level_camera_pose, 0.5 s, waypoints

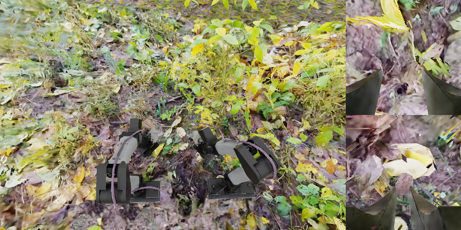R 142 1032 368, -31 92 25, 68 3 73, 16. L -162 959 374, 36 90 24, 58 -1 -81, 53. Camera 1361, -2 85 53, 100 3 0
R535758342469592525568503573016 L459740344536590524558499419053

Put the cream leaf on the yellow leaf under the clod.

R535757344470591529570500572015 L460739344536590524558499418053
